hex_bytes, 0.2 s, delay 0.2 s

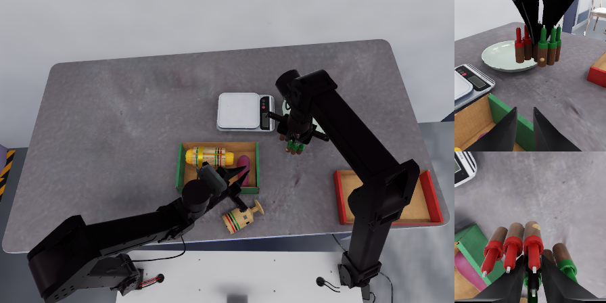R 147 727 356, 0 100 1, 88 0 -47, 15. L 8 732 265, 73 25 63, 65 2 -76, 14. Camera 878, -5 91 41, 100 5 0

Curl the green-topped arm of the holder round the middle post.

80480A80B7F97FE303FFF7BB85B7AB7D163A827AFD
